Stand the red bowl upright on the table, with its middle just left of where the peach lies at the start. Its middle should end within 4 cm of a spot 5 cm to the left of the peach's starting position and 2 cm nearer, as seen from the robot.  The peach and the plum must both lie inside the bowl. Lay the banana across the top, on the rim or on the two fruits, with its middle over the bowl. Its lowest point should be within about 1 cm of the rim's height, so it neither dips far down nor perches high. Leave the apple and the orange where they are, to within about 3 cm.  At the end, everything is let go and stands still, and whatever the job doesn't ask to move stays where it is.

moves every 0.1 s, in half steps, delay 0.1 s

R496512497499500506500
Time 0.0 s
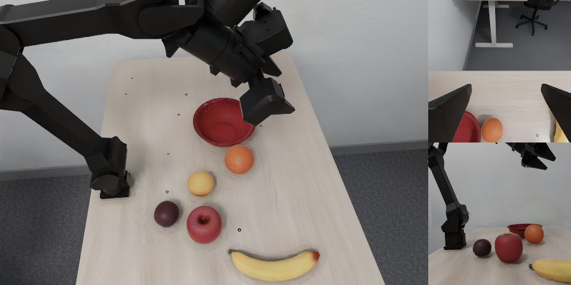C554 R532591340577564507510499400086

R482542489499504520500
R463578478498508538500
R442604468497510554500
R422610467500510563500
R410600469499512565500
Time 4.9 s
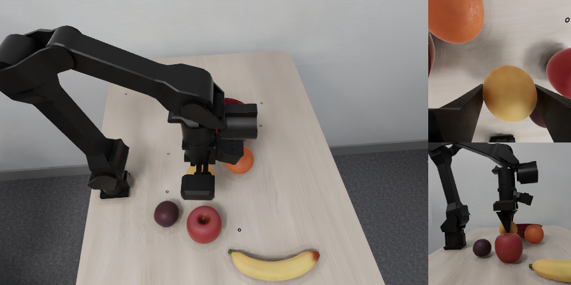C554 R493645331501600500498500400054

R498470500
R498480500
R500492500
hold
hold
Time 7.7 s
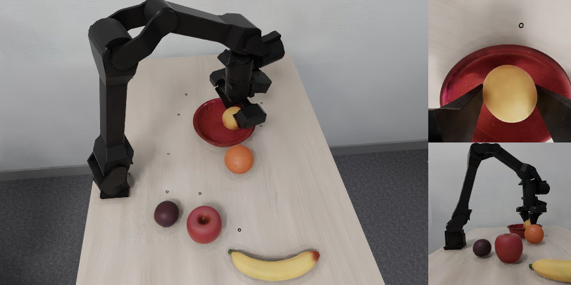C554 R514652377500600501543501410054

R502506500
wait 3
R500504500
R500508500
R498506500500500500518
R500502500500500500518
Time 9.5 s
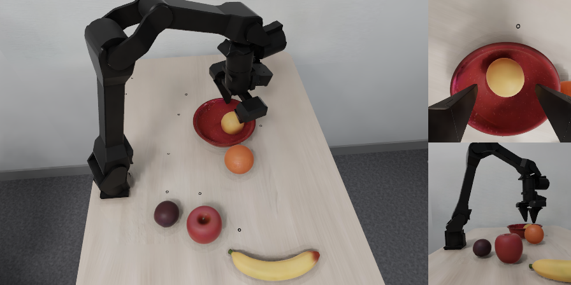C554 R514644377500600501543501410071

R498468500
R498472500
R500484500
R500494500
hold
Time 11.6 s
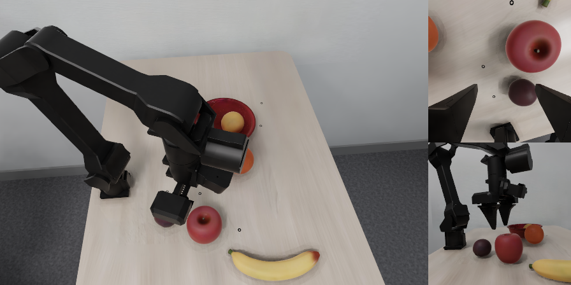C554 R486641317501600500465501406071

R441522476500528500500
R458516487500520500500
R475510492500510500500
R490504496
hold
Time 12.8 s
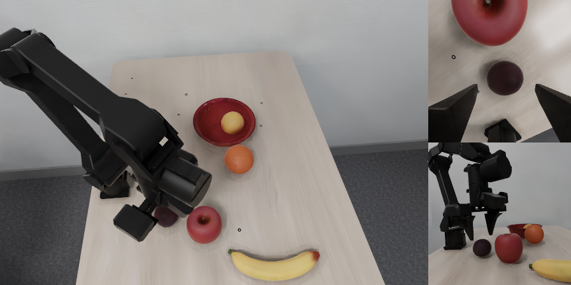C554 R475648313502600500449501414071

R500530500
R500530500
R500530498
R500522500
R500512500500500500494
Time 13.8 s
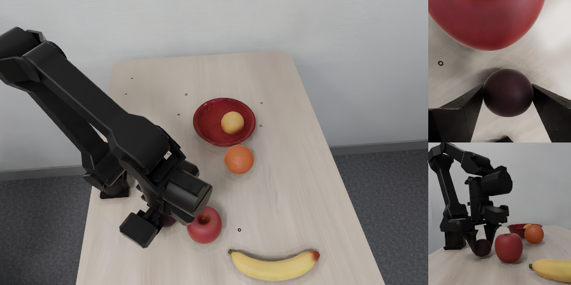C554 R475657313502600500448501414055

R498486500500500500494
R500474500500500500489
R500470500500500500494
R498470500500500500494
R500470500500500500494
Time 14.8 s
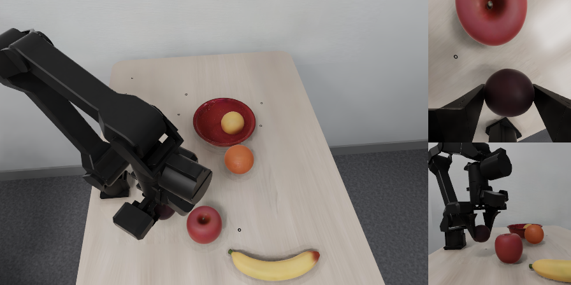C554 R475646313502600500449501414052

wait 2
R502498500500498500500
R513494506500492500500
R526492514500484500500
R540488525500476500500
R551484535500470500500
R559482546500464500500
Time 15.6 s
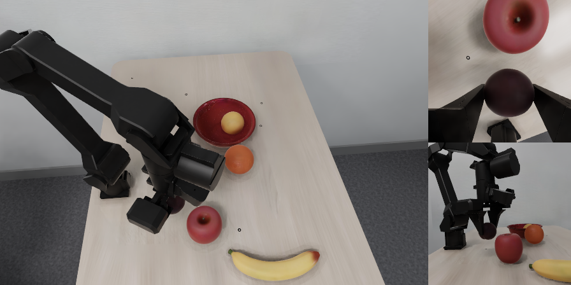C554 R481644317502600500460501408052

R561484561500460500500
R561484575500458500500
R558484589500456500500
R552486600502454500500
R543488608502454500500
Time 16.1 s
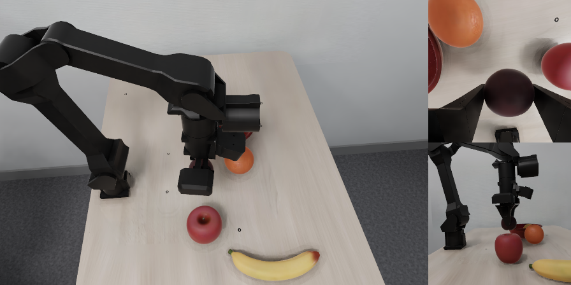C554 R495641334501600501495501400052

R532490613500456500500
R520492613500458500500
R509496605500462500500
R500498595500466500500
R495498580500472500500
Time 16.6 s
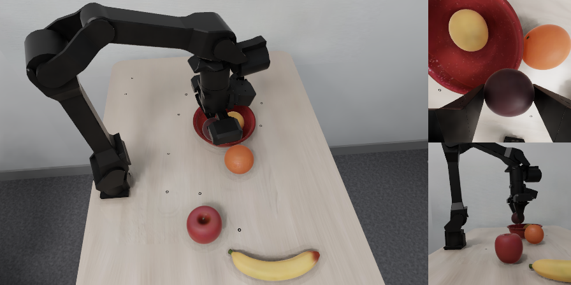C554 R501639360501600501532501405052

R494498560500480500500
R496500536500488500500
R498500514
hold
hold
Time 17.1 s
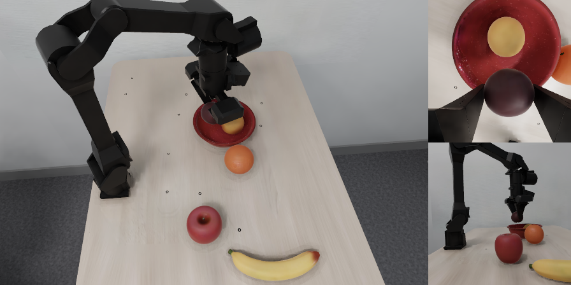C554 R500639371501600501544501410052

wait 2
R504520503
R506564503
R504598499
R499586496
R498540498
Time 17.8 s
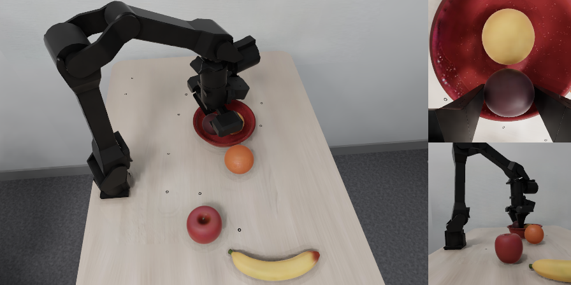C554 R501652371501600501543501410052

R502508500
hold
hold
hold
R500504500
R500508500
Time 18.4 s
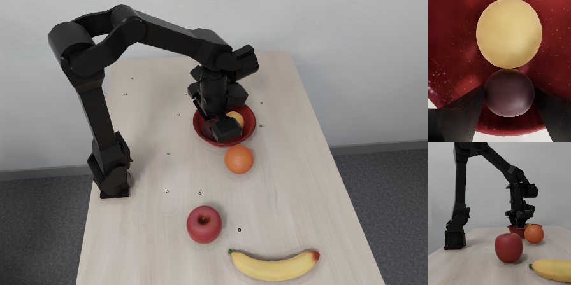C554 R500655371501600501543501410052

R498506500500500500514
R500502500500500500513
R498488500500500502508
R498476498
R498468498
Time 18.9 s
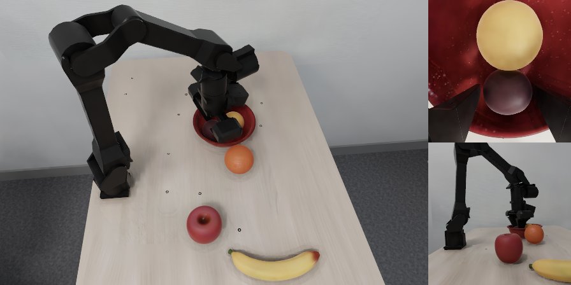C554 R501654371501600501543501410064

R498470500
R500470500
R500474500
R498474500500500500494
R498472500500500500494
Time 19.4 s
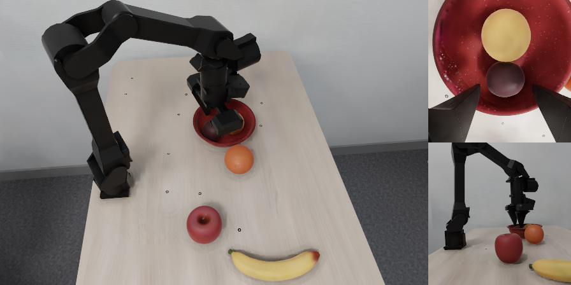C554 R500647370500600501543501410063

R500474500500500500489
R500488500500500500489
R500496500500500500494
R498500500500500500493
R500500500500500500489
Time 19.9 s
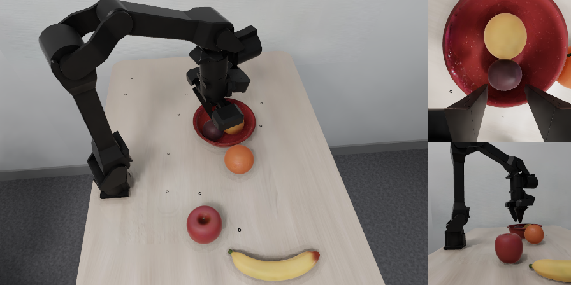C554 R500643370500600501543501410043

R498500500500500500494
R500500500500500500506
hold
hold
hold
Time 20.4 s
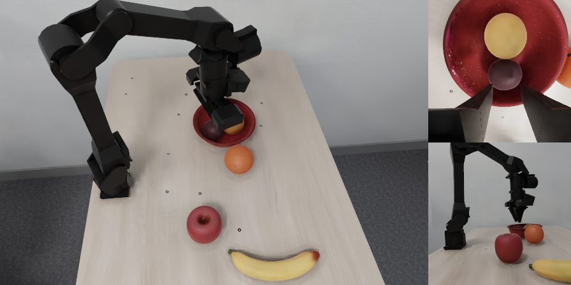C554 R500643370500600501543501410034

R499500508494500499500
R497500528478498496500
R495498554463494492500
R489494575452490482500
R484494586454486474500
R480492582463486469500
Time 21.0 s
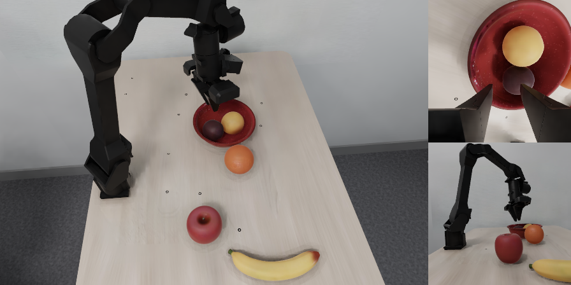C554 R499643382510596475548473416034

R485494556477490478500
R492496523491496490500
hold
hold
hold
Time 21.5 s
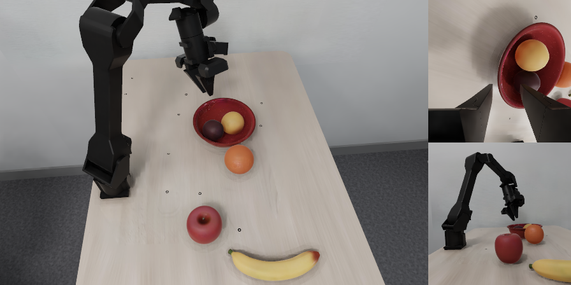C554 R497642391524590463548456424034

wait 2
R500514502
R501524506
R501528508
R501520506
R505520497500500500493
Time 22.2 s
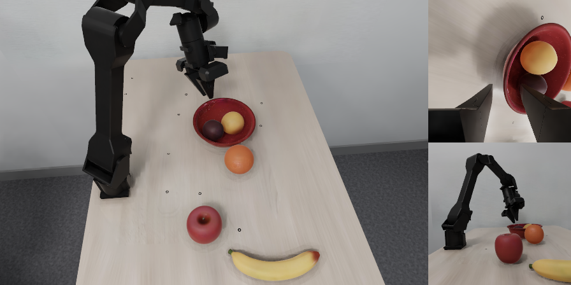C554 R497646393524590463548456424034

R505522493500500500493
R506522489
R508520491
R506518491
R503516494
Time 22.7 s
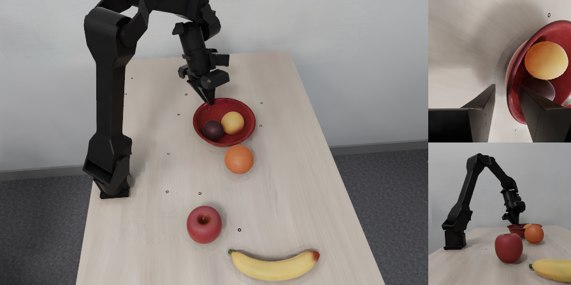C554 R498651391524590463548456424027

R503512496498500500473
R503508496500500500473
R502506498500500500488
R500504498
hold
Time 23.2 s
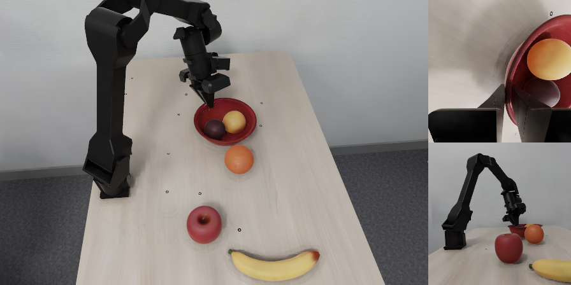C554 R498653390525590463548456425005

R500498500
R497490506
R495484515
R496476512
R499472504
R500480498
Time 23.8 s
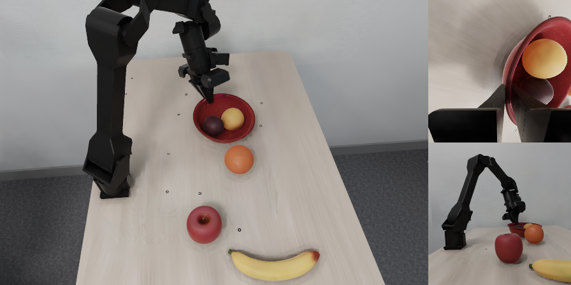C554 R498650392524590463549456425005

R500490500
hold
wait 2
R489498492502506500496
R461494469502518502496
R429492441502532502496
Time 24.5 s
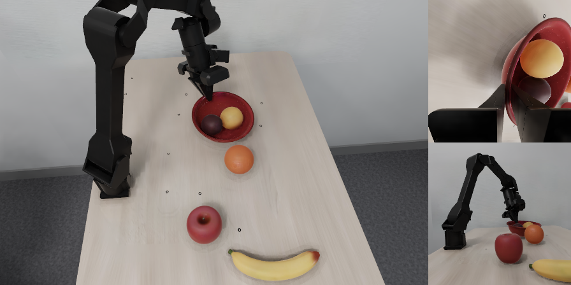C554 R496647390523590463546456423005

R411492424502540502496
R419494426500538502496
R446496448498528502496
R475498478500512500496
R495500495
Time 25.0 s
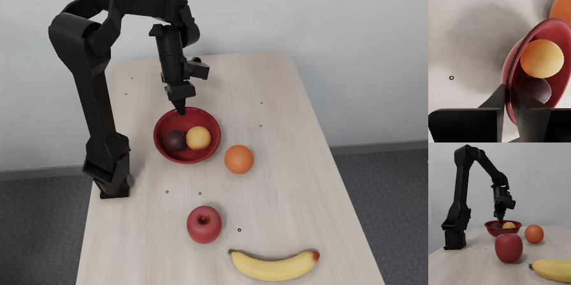C554 R479645376512590458524456413005

hold
hold
hold
R508510479500508500496
R517530432500524500496
R517544395498536500496
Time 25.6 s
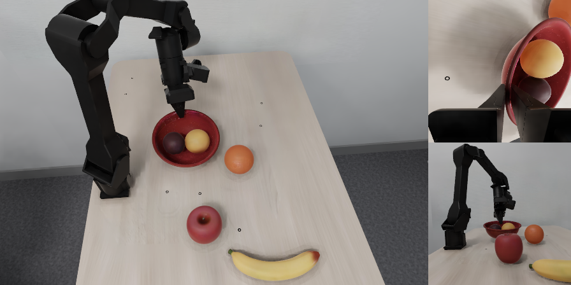C554 R480646372510590458520457412005

R509540408498532500496
R501520456500514500496
R500504490
hold
hold
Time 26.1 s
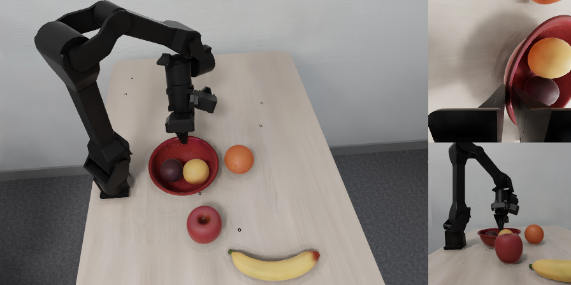C554 R482652359504590456505456410005

hold
R500510500
R502518502
R500514500500500500526
R498506500498500502526
R498502500498500502521
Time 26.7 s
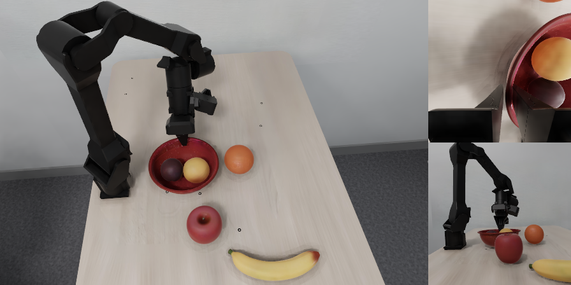C554 R482654359504590457505456410019

hold
R499490504
R498478510
R498472514
R498472514
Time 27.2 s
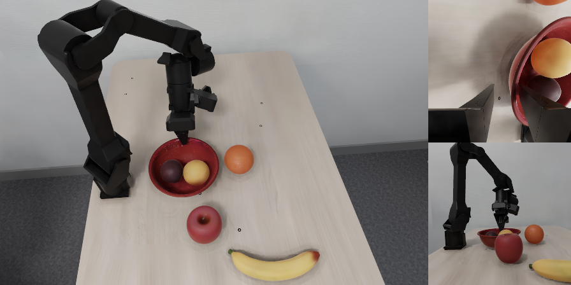C554 R482651360503590456506456410029

R499482508
R499482506502502500531
R499476506500500500531
R499470506500500500518
R500482502
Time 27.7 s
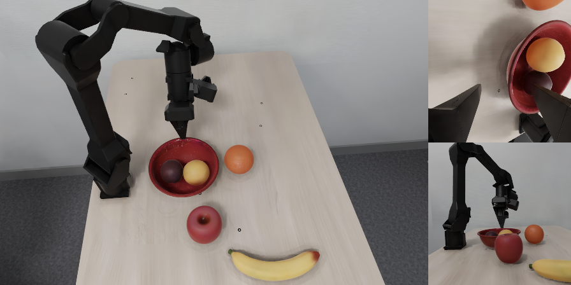C554 R481646362503590456506456410062

R500494500
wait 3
R504500501
R514498500502502502500
R527492498505502507500
R541488495509502510500
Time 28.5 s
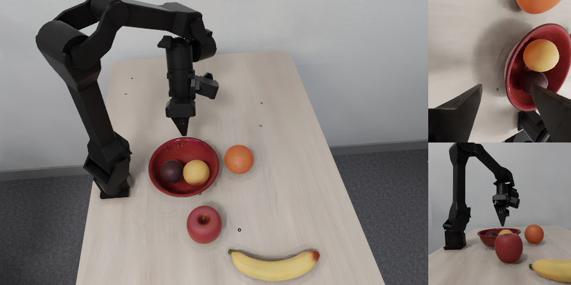C554 R483644362502590457505457410060

R557486489510502512500
R570484481512504512500
R580482471514504512500
R588480456516502511500
R593478440519502509500
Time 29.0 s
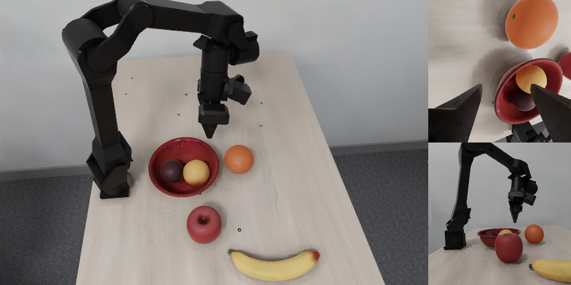C554 R500640358491594468506468405060

R594478422521500506500
R593478406522500504500
R587478391520500499500
R578478375519500497500
R563478365515498492500
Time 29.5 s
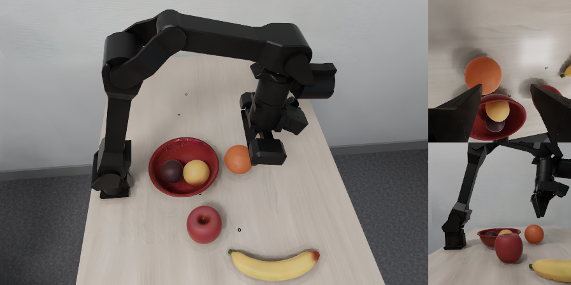C554 R523635336487598486505487401060

R550478360514498490500
R534480360512498490500
R520482366510498491500
R509486376506498491500
R500488391504498490500
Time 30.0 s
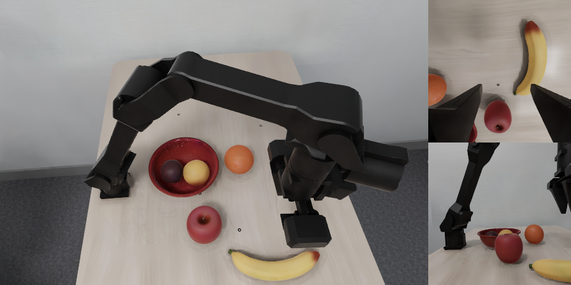C554 R532631302495600498505498400060

R493490410501498492500
R493492434501498494500
R496496463
R498500486
hold
